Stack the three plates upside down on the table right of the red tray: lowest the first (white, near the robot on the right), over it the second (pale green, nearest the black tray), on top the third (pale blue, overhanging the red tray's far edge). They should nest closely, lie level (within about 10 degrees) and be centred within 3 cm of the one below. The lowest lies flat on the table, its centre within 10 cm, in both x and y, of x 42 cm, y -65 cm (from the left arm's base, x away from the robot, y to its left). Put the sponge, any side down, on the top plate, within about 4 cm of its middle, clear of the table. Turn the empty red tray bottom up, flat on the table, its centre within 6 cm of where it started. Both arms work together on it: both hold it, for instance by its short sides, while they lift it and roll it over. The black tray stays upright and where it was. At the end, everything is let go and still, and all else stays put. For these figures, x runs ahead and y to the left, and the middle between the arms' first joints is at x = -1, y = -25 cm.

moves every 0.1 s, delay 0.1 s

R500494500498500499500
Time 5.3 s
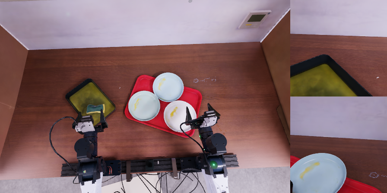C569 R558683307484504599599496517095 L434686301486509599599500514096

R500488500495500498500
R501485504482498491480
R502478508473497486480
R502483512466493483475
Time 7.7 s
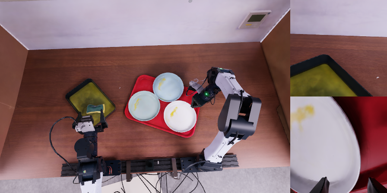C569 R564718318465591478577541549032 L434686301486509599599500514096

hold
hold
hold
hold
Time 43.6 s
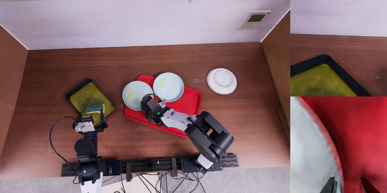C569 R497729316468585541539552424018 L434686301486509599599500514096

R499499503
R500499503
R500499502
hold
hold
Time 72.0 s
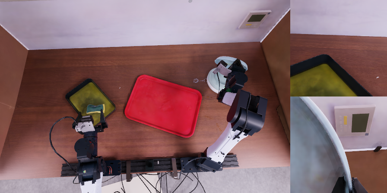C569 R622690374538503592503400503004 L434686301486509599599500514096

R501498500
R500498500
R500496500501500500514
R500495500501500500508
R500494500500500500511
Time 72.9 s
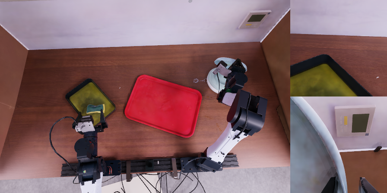C569 R621691374538504592503400503017 L434686301486509599599500514096

R485504480498500501500
R483504477498500501500
R483505476498500500500
R483510477496500501507
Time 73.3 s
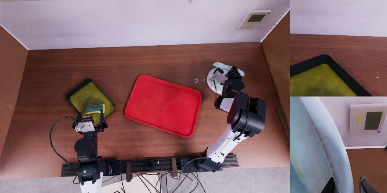C569 R617699364538511592506401510017 L434686301486509599599500514096

R483514478493500503507
R484515479491500503508
R486516479490501504505
R487517482491501504506
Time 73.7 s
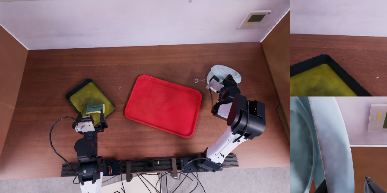C569 R613708356537524590510403522028 L434686301486509599599500514096

R488517484492501504500
R490515488493501503506
R492513491494501503500
R492506490494500503500
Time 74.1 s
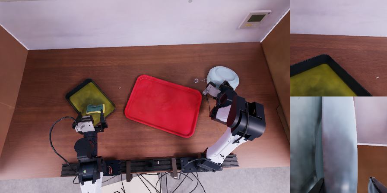C569 R611716351536534587514406531035 L434686301486509599599500514096

R491503487492500504500
R489497484491500504500
R488496482491501505500
R490493485487501506500
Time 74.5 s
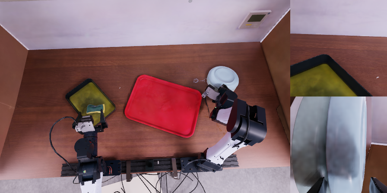C569 R608719345534547582519412543035 L434686301486509599599500514096

R491489490485501507500
R495472500482500509500
R501454512480500510500
R505438520484501508492
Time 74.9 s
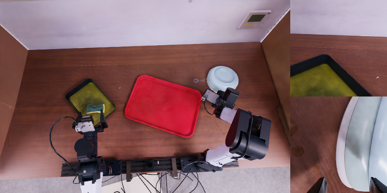C569 R605721338525577559531436570035 L434686301486509599599500514096

R506434524489501506492
R505449519495501503494
R503464515500501501500
R500483507
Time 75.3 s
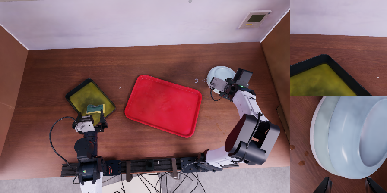C569 R607705343521584550534445577026 L434686301486509599599500514096

R498491504
R498493504
R499492504
R499493504
R498493504
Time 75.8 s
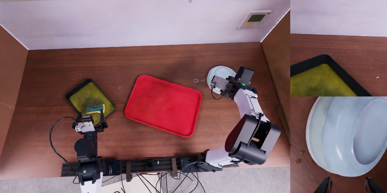C569 R607704343521584550534446577026 L434686301486509599599500514096

R498494504
R498497502
R498499502
hold
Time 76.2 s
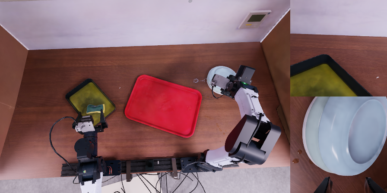C569 R607702344521584550535446576026 L434686301486509599599500514096

hold
hold
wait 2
R508506517501500500500
R516512535503500499500
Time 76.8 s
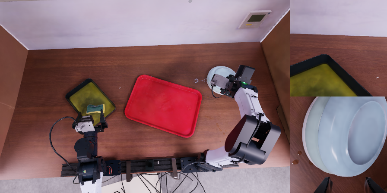C569 R607702345520584551535445576026 L434686301486509599599500514096

R521518546504500498500
R523520548504500498500
R515526529500500500500
R508533511496500502500
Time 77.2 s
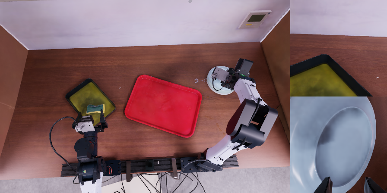C569 R613710361522582553534443575026 L434686301486509599599500514096

R503530499495500502500
R502522498496500502500
R502511496497500501500
R500509492496500502500
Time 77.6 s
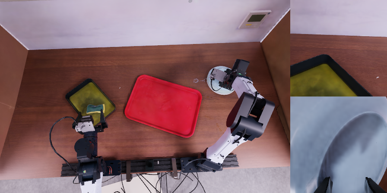C569 R613716361520585549535447577026 L434686301486509599599500514096

R499510487494500503500
R498511485493500503500
R499509488495499503500
R500506493
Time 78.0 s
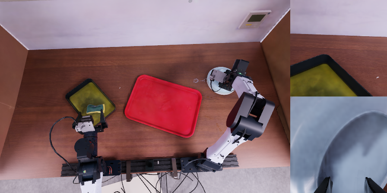C569 R612718358518588545536452580026 L434686301486509599599500514096

R501494497501499500500
R501483499504499499500
R502469500506499498500
R503456501509499497500
R496455488509499497500
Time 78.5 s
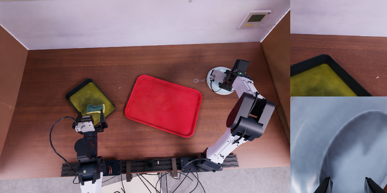C569 R612714358519587546536450579026 L434686301486509599599500514096

R489462473506499498500
R483476459
R481486454
R487494466
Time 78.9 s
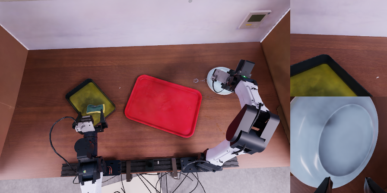C569 R609704349521584551535445576026 L434686301486509599599500514096

R493496480
R497499490
R497502490
R497502491
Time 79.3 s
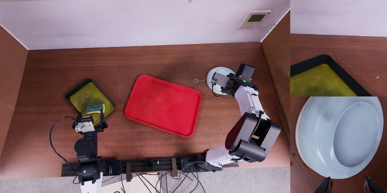C569 R608702347521583551535445576026 L434686301486509599599500514096

R497501491
R498499494
R499498497
hold
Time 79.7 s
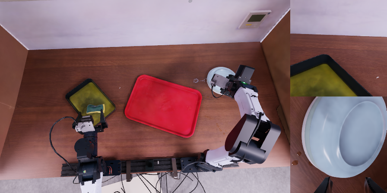C569 R607702345520584551535445576026 L434686301486509599599500514096

hold
hold
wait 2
R498496499499501502500 L503494501499502500500
R495493498498503505500 L506487502497503500500
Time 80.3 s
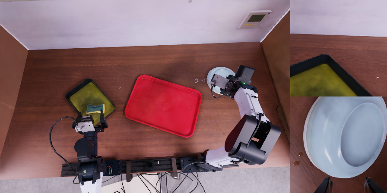C569 R606703344520584550535446577026 L434686301486509599599500514096

R486495492496512518500 L519474511488511497479
R479494492497522529500 L532461519482518495479
R473495492496531536500 L543463535475524492471
R469499492494536539500 L550470546473528489481
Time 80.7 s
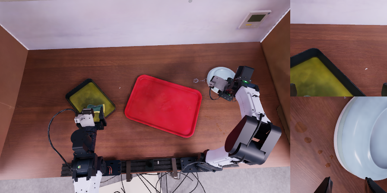C569 R599705336504593537556467576026 L441679307500532595600497501065

R469501491491539539500 L555487558470528486478
R470503490488541539500 L558498563469528484487
R470503489483543538505 L559513563471525482487
R471501490481543537505 L557522562473523482492
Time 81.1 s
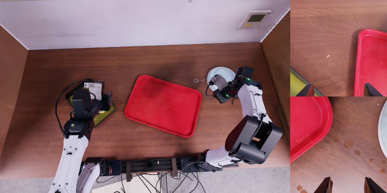C569 R588706328480595525586505550028 L456681329530565569595478479041

R472498492478544535500 L554534553475519482493
R472497492476544534500 L552541548477517483500
R474502494474543531500 L545550535480513485500
R476507495473541529500 L539554528483511487500
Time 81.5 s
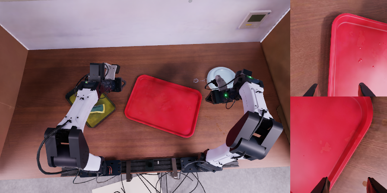C569 R579706322457589514590543507030 L471699346550576540586457474034

R484523499479531521500 L526549516489507490500
R490537501485521515500 L517543509495504493500
R494538499490512509500 L510527504499502495500
R497531497492508506500 L507522498498502497500
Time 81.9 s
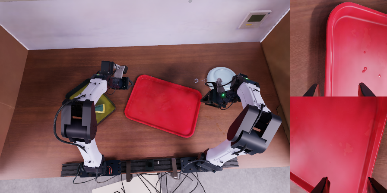C569 R575712321447584513581555480030 L476713351557576532582450474034

R499517499495505504500 L505518492496502498500
R500511500497504503500 L505515492496502498500
R500510500497503503500 L505510492497502498500
R501509500497502502500 L505509493497502498500
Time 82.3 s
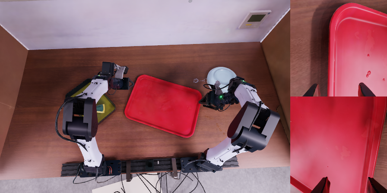C569 R574716320445583512579556475030 L477715352557575532582449474034

R501508500497502502500 L504510493497502498500
R501509500497502502500 L504510493497502499500
R501507500498502502500 L503509494
R501504501 L503505496
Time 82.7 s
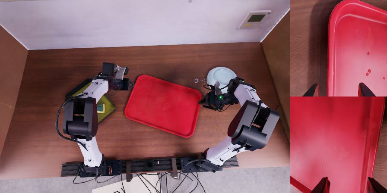C569 R574717320444582511578557473031 L477717351558575530581448474034

L501501498
hold
hold
hold
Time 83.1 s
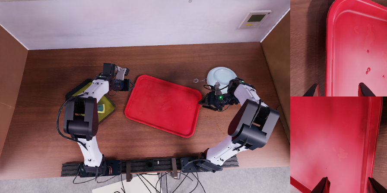C569 R574718320443582512577557472031 L478718350559575529581447474034

hold
R504508501 L503508501
R508515501 L507515501
R506522499 L506523500
R502523498 L503525498
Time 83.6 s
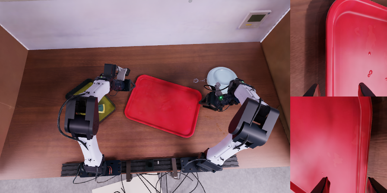C569 R577722321444582513577557471031 L480721350559575530580447472034

R497520497 L501521499499498500495
R494516497 L502517500499498500495
R494511497 L503511500
R495507497 L502508500
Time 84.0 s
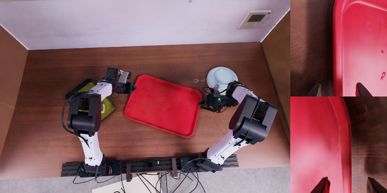C569 R577728321444582513577557471031 L480727350560575529580447472030

R496504497 L500504500
R496503498 L499503501
R496502498 L499503500
R496502498 L499503500
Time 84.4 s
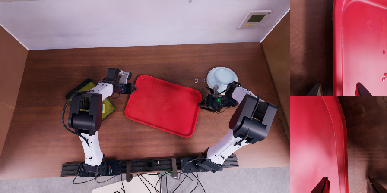C569 R577729321444582513577557471031 L481728350560575529580447472030

R496501498 L499503500
R496501498 L499503500
R496501498 L499503500
R497501498 L499503500
R498501499 L499503500
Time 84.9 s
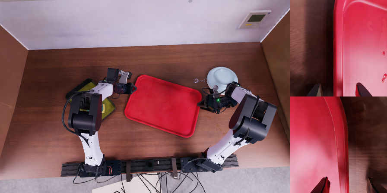C569 R576729321444582512577557471031 L481728350560574530580446473030

L499503500
L499503500
L499503500
L499503500
R499501500500499499494 L500504499500500501494
R499502501500499499494 L501504499500500501494
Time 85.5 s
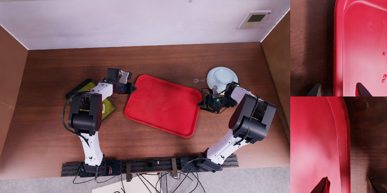C569 R575729321444582512577557471028 L481728350559575530580447473027

R499502501500499500488 L502504498500500500488
R500501500500500500488 L502503497499500500488
R500500501500500499488 L502502496499500500489
R500499501500500499491 L502501497499500499492
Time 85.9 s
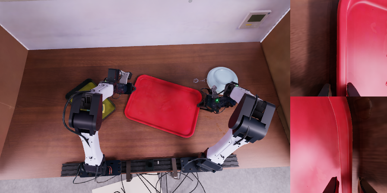C569 R575730321443582511577557472011 L481729350559575530581448473011

R500499501500500499493 L499500498499500499494
R501500501500500499494 L499500498499500500494
R501500500500500499495 L499500499499500500495
R501500500500500499495 L499499499500500500495
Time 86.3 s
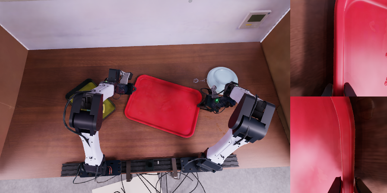C569 R575730321443581511577558472009 L482729350559575530581447474009

R501499501500500499504 L499499499500500500504
hold
hold
R501494501502499499490 L501493498501501499490
R502488501503498498491 L502487498502503497491
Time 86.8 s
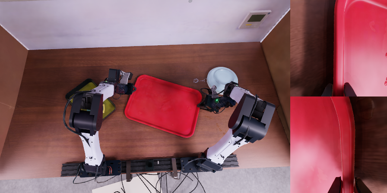C569 R575730321443581511577558472009 L482729350559575530581447474009

R500471502507495497491 L503470496506504495491
R500454505512492496491 L506453496511506493491
R497438511519487496491 L507436495516507491491
R495429521526483497491 L508422499522508489491
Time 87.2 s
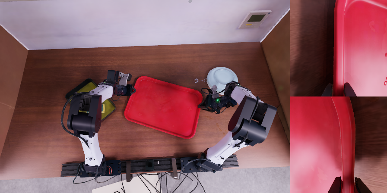C569 R574722319445583510579556474009 L481725346562573530579444475009

R494431526531478498492 L506423498526508488491
R491435526533474500492 L505428495528509487491
R489442524534469501492 L504436489527511487491
R489444524535466501492 L504439485527512487491
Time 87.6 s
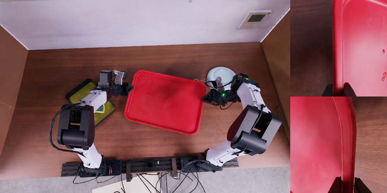C569 R574708324444581518581558494008 L479711345567561542574442467009

R489444525537464501492 L504439484529512489492
R490446526539463501492 L504439480530513490492
R491451526538462500492 L505442479530514492492
R492458524536462500492 L505445478530514494493
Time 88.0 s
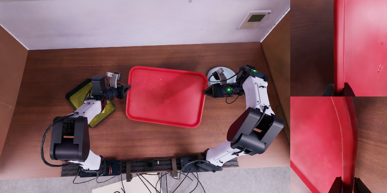C569 R572692330437575521576554535008 L476699340573543553568444453008

R494464523535463499492 L506449479531514498492
R495467522535464499492 L507451480532513500493
R496469522535465499492 L508453482533512503493
R497472521535466498492 L508456482533511506493
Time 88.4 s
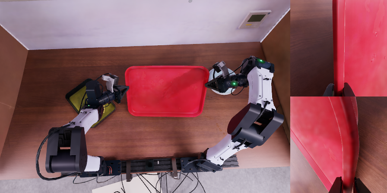C569 R572683336431570519561542567008 L475691335575530559565456438008

R497474520536468498493 L510461483534510509493
R497476519536471499493 L511463485535509512493
R499477519536475500493 L513467486534508515493
R501479518537478501493 L515469487535507518493
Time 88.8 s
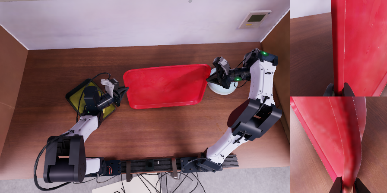C569 R572679340428567519544523587007 L475687332574523563567475430007

R503481514537483503493 L517470488535507521493
R505482512537487505493 L519471490535506523493
R505489507535492506493 L519476491535506524493
R506493502532496506493 L519481492534507524493
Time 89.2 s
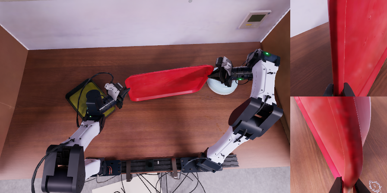C569 R574679345424559527531497595007 L478684330570521568569501428008

R506495497531499505493 L518487492532508523493
R506492495531501504493 L517490492531508522493
R505498493528501503493 L515498492529507520493
R505503492525501504493 L513503493526506519493
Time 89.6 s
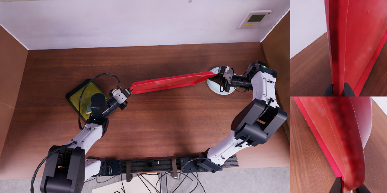C569 R578686344422545544534472590007 L481684328567517572565532431008

R505507491522501502493 L512510493523505518493
R504511491520502501493 L511512493521504517493
R504512491516502500493 L510513493518504515493
R503513490512502498493 L509511493516504512492
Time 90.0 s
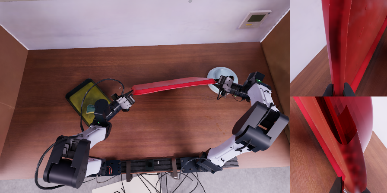C569 R579691343423532554537453580007 L483690327565513575560551439008

R504512492507502497493 L510505493512505509492
R504511493503502495493 L510503494509505507492
R504507495501502495517 L510498495507505505492
R504506496499502495517 L510497496506505504492
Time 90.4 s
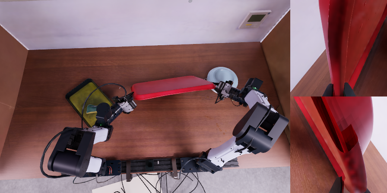C569 R580695341424529558537447576010 L483693326565511575557558442008

R505503496499502496525 L509495496505505503492
R506496497501502498513 L507496497504505502492
R514495496502504499512 L507496497503504501492
R522495494502506499506 L507496497503504501492
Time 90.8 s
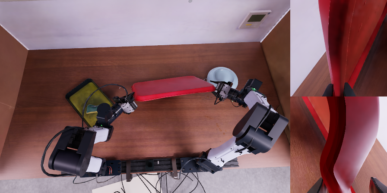C569 R581697341425533558537448577038 L484692325565511575555561443008

R538492490503511499505 L506496497502504501492
R550489486503515499500 L505496497501504500492
R549482484505515497500 L505496498501503499492
R542475484507513496500 L504496498501503499492
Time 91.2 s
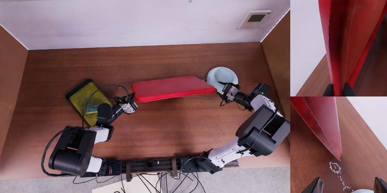C569 R595697338435534568547448571043 L484692325566511574553563443008

R525477489507507496500 L504496498
R512483494505504498500 L502496500
R504489497504501499500 L500496501
R503489497503501500500 L499496502
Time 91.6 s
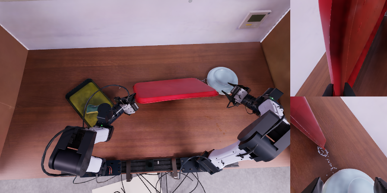C569 R600693336440534573549444567043 L486693324569511572551563442008

R502489496503501500500 L499496502
R502489496503501500500 L499496503
R502491497 L499496503
R501494498 L499496503
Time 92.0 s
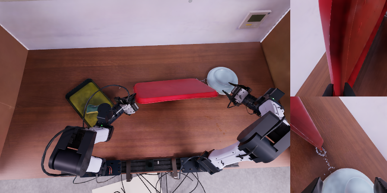C569 R601692336441533574549442565043 L486693324569511572551563441008

R500497499 L499496503
R499498499 L499496503
L499496503
L499497502
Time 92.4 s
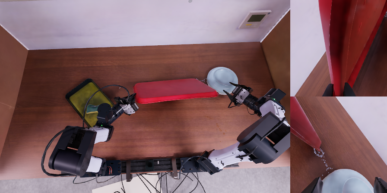C569 R601691335441532574549442565043 L486693324569511572551562441008

L499497502
L499497502
L499498502
L499498502
